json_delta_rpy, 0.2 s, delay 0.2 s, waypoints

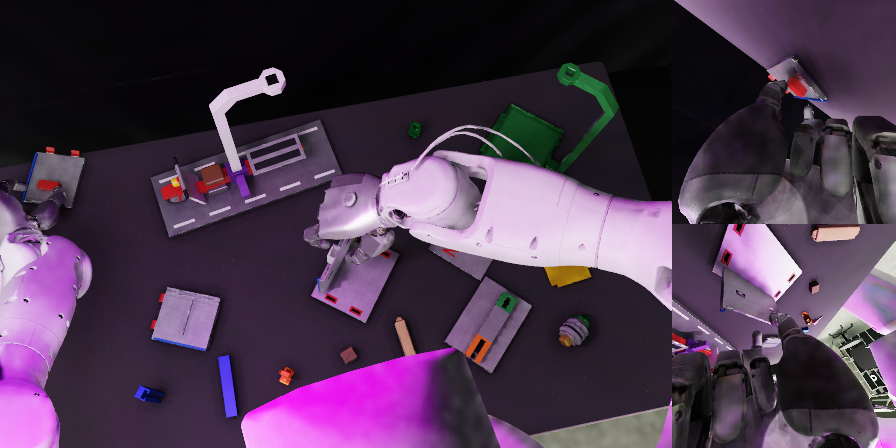R 419 -23 119, -9 12 -99, -66 -75 -3, 27, tips -49 -76 200, -46 -110 198, -28 -77 98, -6 -78 91, 12 -85 82. L 639 430 33, 58 -20 -79, 32 95 -1, 46, tips -51 70 198, -50 125 198, -26 79 99, -6 81 93, 13 87 83. Camera 172 34 1059, 29 -6 -96, -21 -98 0

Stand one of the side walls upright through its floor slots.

{"right": {"position": {"x": 0.3, "y": 0.3, "z": 0.2}, "rotation": {"roll": -0.1, "pitch": 0.0, "yaw": -0.1}, "grip": 0.31, "thumb": {"thumb_x": 0.2, "thumb_y": -0.5, "thumb_z": -0.2}, "index": {"index_x": 0.2, "index_y": 0.6, "index_z": -0.2}}, "left": {"position": {"x": 12.4, "y": -8.8, "z": -18.0}, "rotation": {"roll": -0.6, "pitch": 0.1, "yaw": 0.2}, "grip": 0.41, "thumb": {"thumb_x": 0.2, "thumb_y": 0.6, "thumb_z": -0.1}, "index": {"index_x": 0.3, "index_y": -0.7, "index_z": -0.1}}}
